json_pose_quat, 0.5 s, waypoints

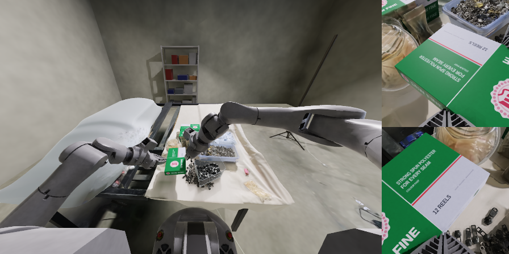R 342 49 139, 36 32 -88, 69 -73 1, 0. L 335 182 129, 54 -44 -72, -70 -71 -9, 0. Base. Camera -118 25 621, 87 0 -50, 0 -100 0
{"right": {"position": [0.342, 0.049, 0.139], "rotation": [0.085, -0.899, -0.361, -0.232], "gripper": 0.000}, "left": {"position": [0.335, 0.182, 0.129], "rotation": [0.104, 0.850, -0.368, 0.363], "gripper": 0.000}, "base": [0.000, 0.000, 0.000]}

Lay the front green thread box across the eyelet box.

{"right": {"position": [0.359, -0.070, 0.151], "rotation": [0.081, -0.906, -0.342, -0.236]}, "left": {"position": [0.359, 0.064, 0.133], "rotation": [0.176, 0.800, -0.444, 0.364]}}
